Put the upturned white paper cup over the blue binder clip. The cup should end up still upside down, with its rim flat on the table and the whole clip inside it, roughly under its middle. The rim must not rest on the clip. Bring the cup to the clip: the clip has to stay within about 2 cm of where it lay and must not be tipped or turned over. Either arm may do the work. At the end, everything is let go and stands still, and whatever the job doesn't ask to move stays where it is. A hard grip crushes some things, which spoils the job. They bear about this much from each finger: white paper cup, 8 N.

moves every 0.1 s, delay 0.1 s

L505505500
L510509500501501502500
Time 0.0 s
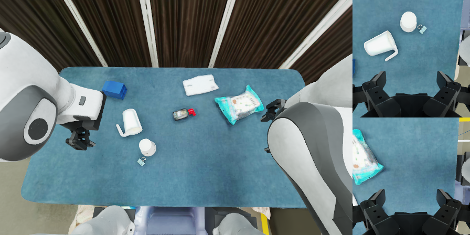C569 R572622281500600499493499400085e562539163 L442627287499600495496495400085e438538173

L524523499501502504500
L538538497501502507500
L547552495501502509500
L551560494501502510500
L548565495501502509500
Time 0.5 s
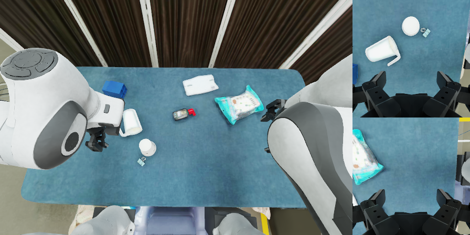C569 R572622281500600499493499400085e562539163 L451635287492600499493498400085e439537175

L545567496500502509500
L539567497500502508500
L534567497499502509500
L525560498499502508500
L519554499499502507500
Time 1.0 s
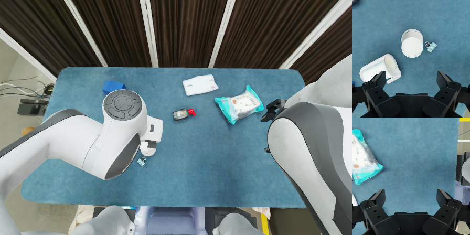C569 R572622281500600499493499400085e562539163 L467657286482598503490501401085e444533188

L511541500499501505500
L505530501499501504500
L500518502
L499510503
L499506504
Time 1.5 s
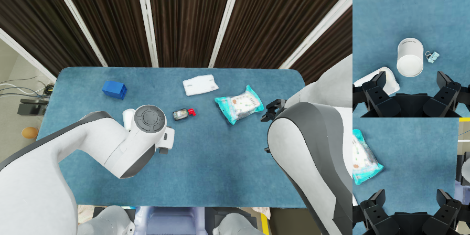C569 R572622281500600499493499400085e562539163 L472668285477597503487500401085e447531201

L499504504
L499505504
L499505503
L499505502
L500505502
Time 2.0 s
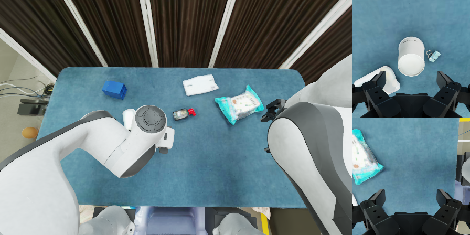C569 R572622281500600499493499400085e562539163 L471669285476597504487501401085e448531202

L501504501
L501502501
hold
hold
hold
